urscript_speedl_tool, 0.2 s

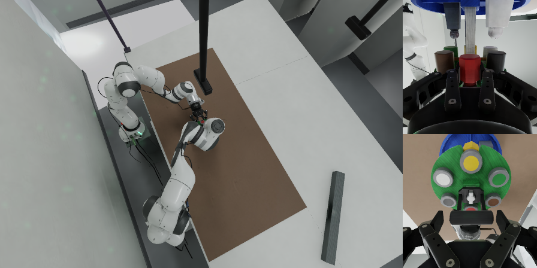R 31 1148 426, -13 93 35, -93 0 -37, 87. L 10 1242 475, 35 2 -94, 94 0 35, 35. Camera 1453, 0 95 31, 100 0 0

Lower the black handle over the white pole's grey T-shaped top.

speedl(in_tool([-0.001, -0.001, 0.000, 0.00, 0.00, 0.00]), a=5) # right
rq_move(2) # right
speedl(in_tool([0.000, 0.000, 0.000, 0.00, 0.00, 0.00]), a=5) # left
rq_move(254) # left
